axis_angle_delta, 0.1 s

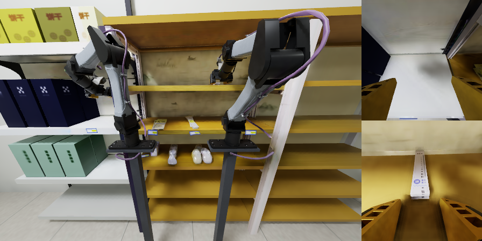R 286 -236 282, 88 -1 -48, -1 -100 0, 66. L 272 511 209, 83 0 -56, 1 -100 1, 93. Camera -445 -4 264, 95 2 -31, 1 -100 -2

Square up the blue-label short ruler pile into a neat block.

right position: -0.1 0.1 -0.8; rotation: -0.01 0.97 0.23 2.1; gripper: 6.6
